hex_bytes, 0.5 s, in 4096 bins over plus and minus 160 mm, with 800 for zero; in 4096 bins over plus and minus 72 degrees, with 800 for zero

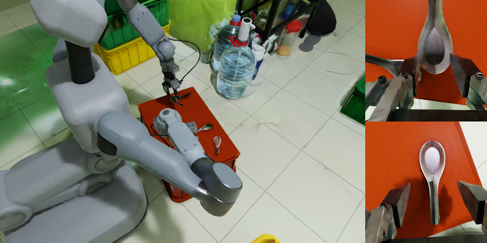R 17 1005 569, 23 97 3, 9 0 -100, 58. L -61 993 950, 9 99 -14, -83 0 -55, 35. Camera 1318, 0 79 61, 100 0 0

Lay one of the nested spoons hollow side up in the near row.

8008008008008008006C98D38AC84775B80FB6DB88
